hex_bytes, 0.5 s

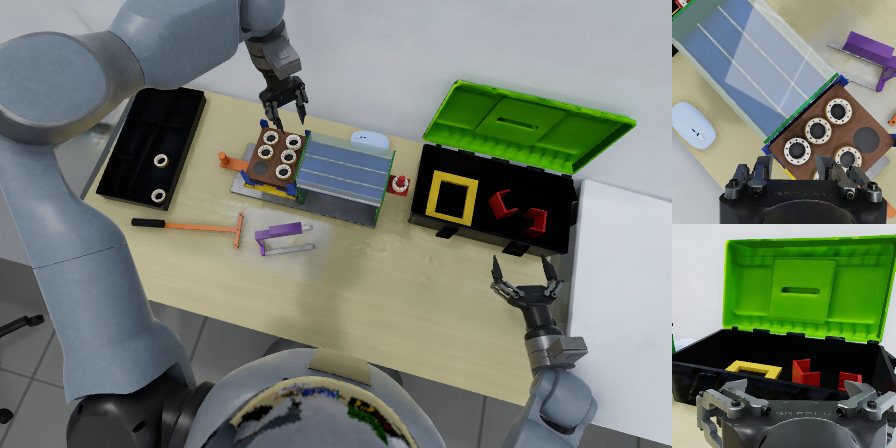R 403 831 198, -2 26 97, 100 0 2, 103. L -98 750 474, 9 98 -15, -86 1 -51, 47. Camera 948, 0 95 31, 100 0 0

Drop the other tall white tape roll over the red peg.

8008008008008008000007CA83880A7FE8028268BA
